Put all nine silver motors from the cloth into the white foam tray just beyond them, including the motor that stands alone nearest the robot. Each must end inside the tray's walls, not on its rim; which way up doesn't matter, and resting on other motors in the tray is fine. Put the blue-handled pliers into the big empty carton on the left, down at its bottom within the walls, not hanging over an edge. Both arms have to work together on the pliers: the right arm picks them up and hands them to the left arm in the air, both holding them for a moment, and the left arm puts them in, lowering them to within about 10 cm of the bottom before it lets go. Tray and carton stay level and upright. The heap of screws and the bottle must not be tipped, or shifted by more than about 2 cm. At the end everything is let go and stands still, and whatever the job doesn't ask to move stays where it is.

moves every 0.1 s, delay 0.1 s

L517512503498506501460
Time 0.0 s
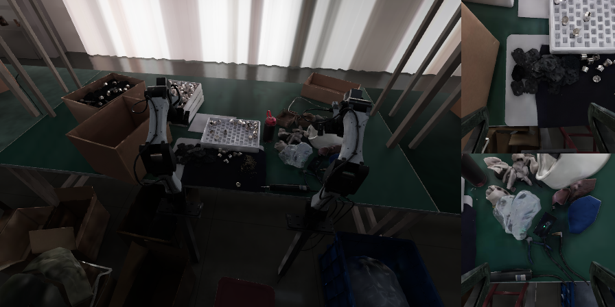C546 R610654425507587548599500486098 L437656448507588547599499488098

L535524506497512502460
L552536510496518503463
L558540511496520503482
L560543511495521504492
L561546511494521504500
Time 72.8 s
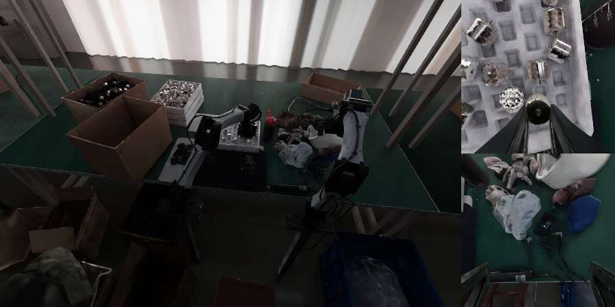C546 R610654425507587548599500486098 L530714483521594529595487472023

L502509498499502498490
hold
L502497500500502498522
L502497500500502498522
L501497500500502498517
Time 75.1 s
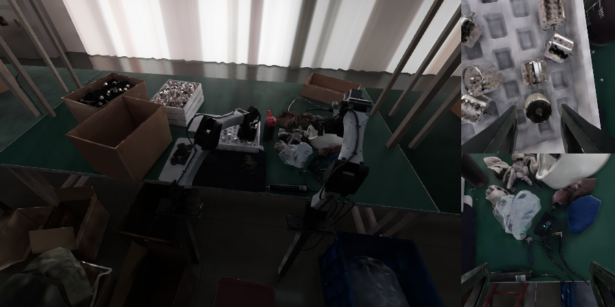C546 R610654425507587548599500486098 L530717483523593527594486469044

hold
hold
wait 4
R496522498496501501460 L505482505502500498500
R491544497492502501460 L509462511505500496500
R486566493488503502460 L510444512505500492511
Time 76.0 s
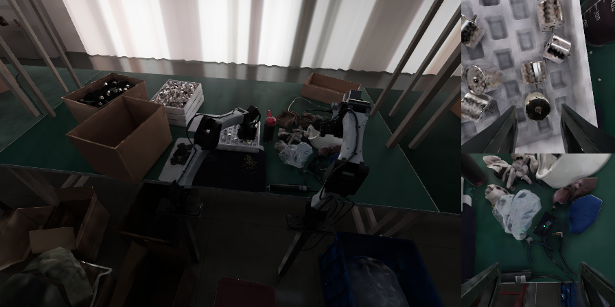C546 R610658425506588547599500486068 L530714483524593528594485469044

R486573491487505502472 L508441509502501490511
R487575489486506501484 L497440494495504484505
R487575488486507501500 L491437486491507478500
R488573489488506500500 L483436473485511474500
R490572490490506500500 L483429465483514470500
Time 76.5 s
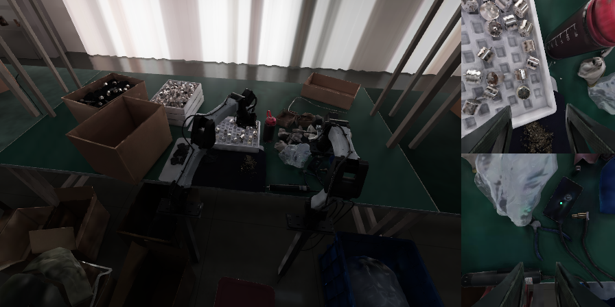C546 R603689423503595530599502484032 L528690483540588525590469469054

R494564492491505499500 L487440451482514472500
R496558491491505499500 L492452440481513476500
R499544493493504499500 L498480432480511483500
R500534493495503499500 L504503434480509487500
R500520495497502499500 L509515452485506492500
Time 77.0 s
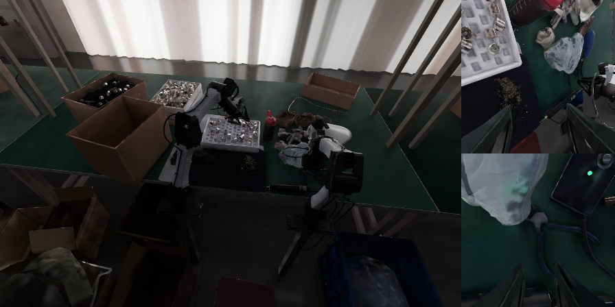C546 R600714421503598521598501479032 L519670462565576500572438471054

R500512496497501499500 L512517465489504496500
R500507497 L511511479493502497500
R500506498 L507505487495501498500
R501505498 L504502492496501499500
R501505498 L504502494496501499500
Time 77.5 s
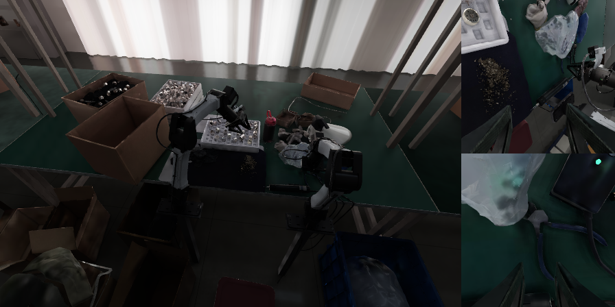C546 R600715421503598520598501478032 L521673455567574494570434474054

R500504497 L504502494496501499500
R500503498 L504502494496501499500
L504503495497501500500
L503503496
L501504498
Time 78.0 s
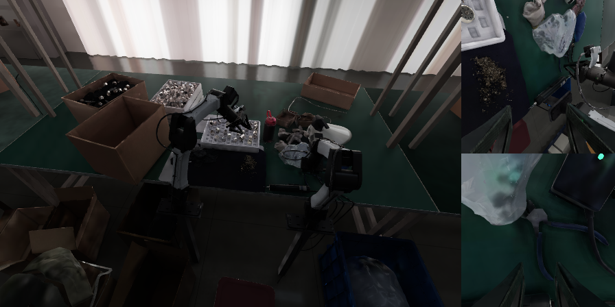C546 R600717420504598519598500478032 L522673454568573492569432474054

L500504499
L500503500
L500503501
L500503501
L500503501
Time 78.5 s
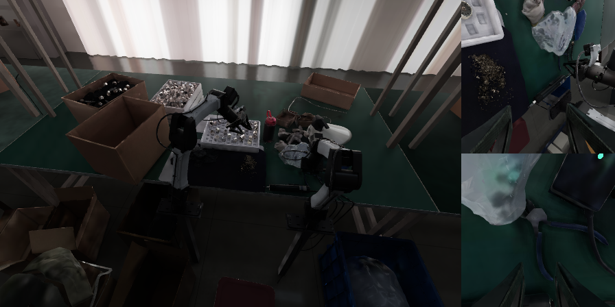C546 R600717420504598519598500478032 L522673453568573491569432475054

L500503501
L500503501
L500503501
L500503501
L500503501
L500503501
L500502501
L500502501
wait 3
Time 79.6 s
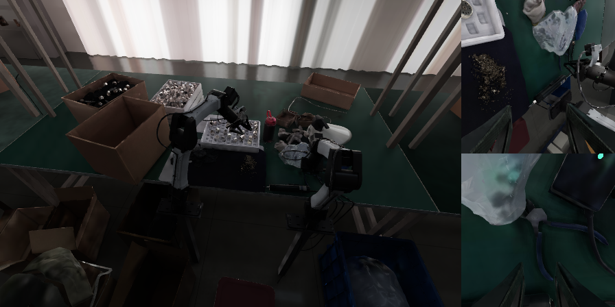C546 R600717420504598519598500478032 L522674454568573491569432475054

hold
R499509500500501500500
R499519500
R499525497499502500500
R499524496
R500518497
R501514498
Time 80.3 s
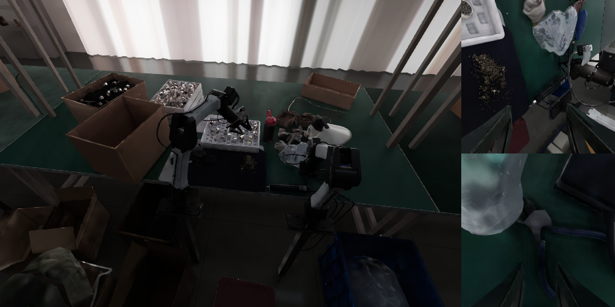C546 R600725420504598520597500477032 L522674454568573491569432475054

R501507499
R501503499
hold
hold
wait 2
R501501500500501500468
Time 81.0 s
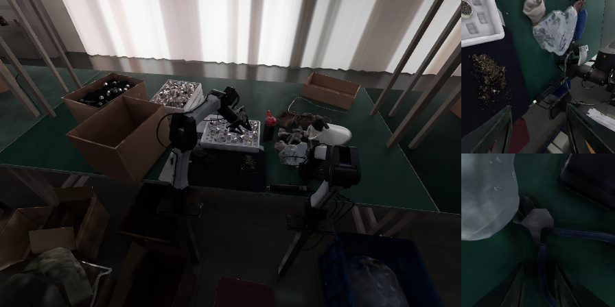C546 R599727420504598519597500477032 L522674454568573491569432475054

R501501500500501500468
R500501499499500500490
R499501499499500501494
R499501499500500501494
R499501499500500501494
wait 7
R498498500500508501494
R498496502501516501494
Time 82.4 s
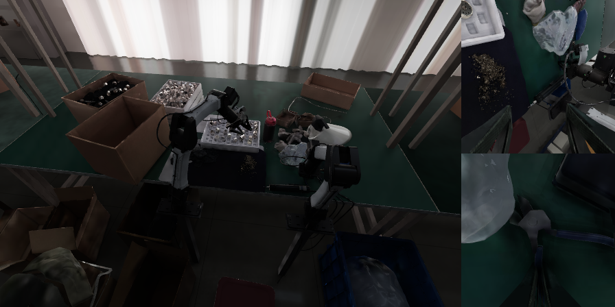C546 R600727420506598519597499475007 L522674454568573491569432475054

R497496500500523501494
R496496499499526500494
R496496500500528500494
R498496502501530499494
R501496502500529499494
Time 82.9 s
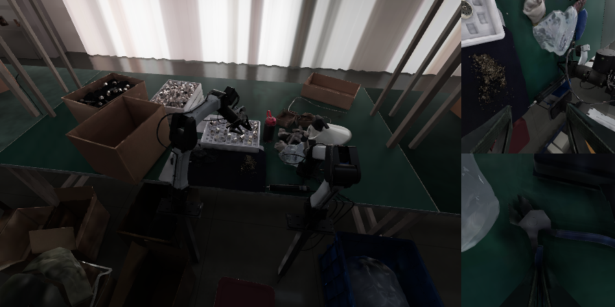C546 R598727420509598517587501451007 L522674454568573491569432475054

R501496502500528499494
R501496502500523499494
R504496502500520498494
R505496501500514497494
R505496501500509497494
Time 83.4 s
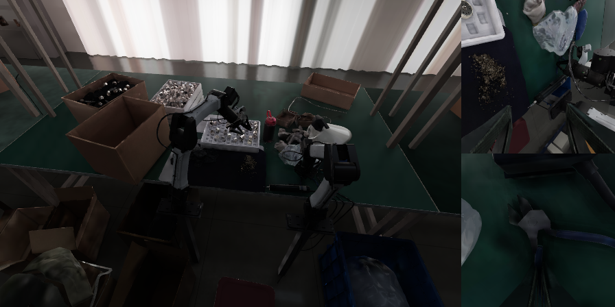C546 R597727420512598514569502428007 L522674454568573491569432475054

R504487506502505497494
R504478511504503497494
R504460518507502497494
R504443525511501497494
R501421533517497499494
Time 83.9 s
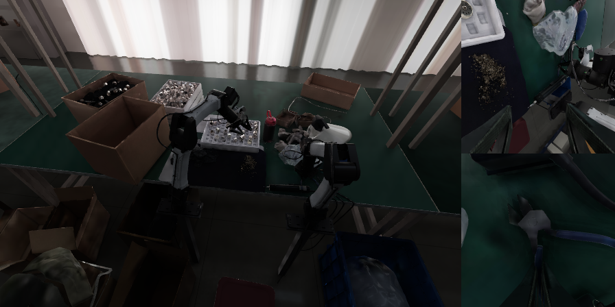C546 R598724419513599510566499425007 L522674454568573491569432475054

R497408533521493501494
R474421524518487506494
R452439514514482510494
R433465509513475514494
R426479511515472518494
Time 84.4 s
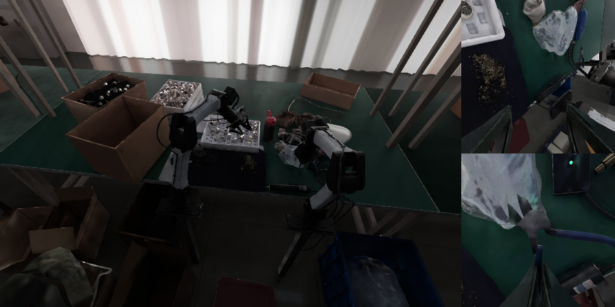C546 R586700426501597526576516438007 L522674454568573491569432475054

R423483517521470521494
R422489515521468521494
R421489515519469520494
R420487514518471518494
R422482513514475515494
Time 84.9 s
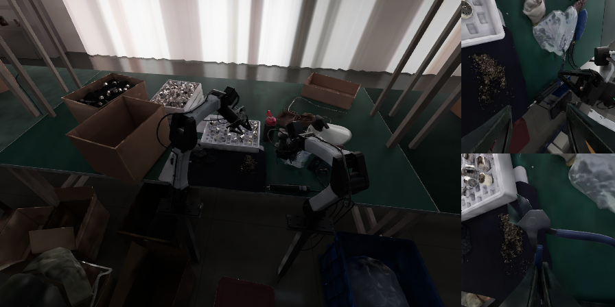C546 R554696438461579548583552480007 L522674454568573491569432475054

R424480510511478512494
R432467510511482511494
R437449514513484513494
R448440514512490511494
R456442511509493508494
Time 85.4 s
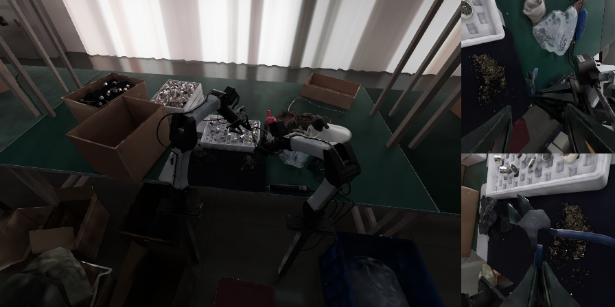C546 R527690441440568543577564506007 L522674454568573491569432475054

R468452508506497505494
R477461507505499503494
R487471506505500502494
R493477507505501502494
R497480507505502502494
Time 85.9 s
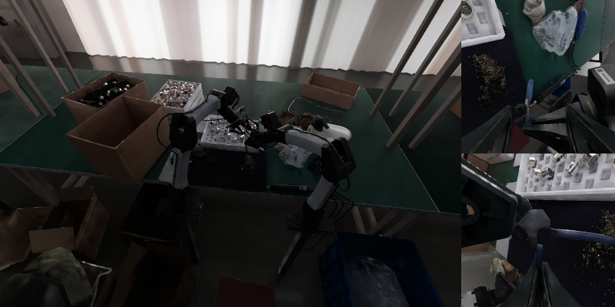C546 R519682441436565541574566511007 L522674454568573491569432475054

R497481506505501501494
R497480506505501501494
R497480507505501501494
R498483506505501501494
R499491503503501500494
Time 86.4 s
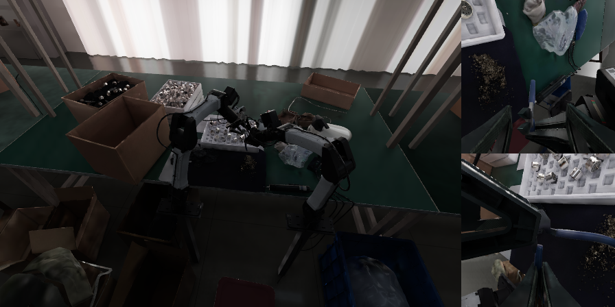C546 R518679443436563543574567512007 L522674454568573491569432475054

R500496501
R500496501
R500497500
R500498500
hold
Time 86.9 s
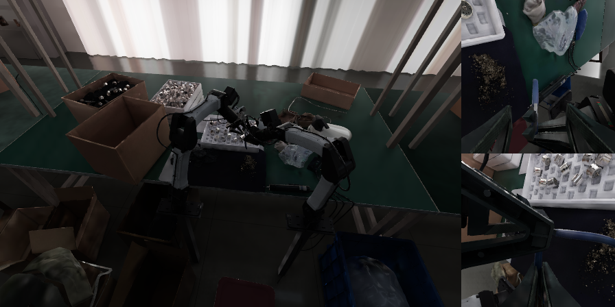C546 R518677443436563545574566512007 L522674454568573491569432475054

hold
L500500500500500500460
L500500500500500500460
L500500500500500500467
L501498499499501499485
L502498497499501498492
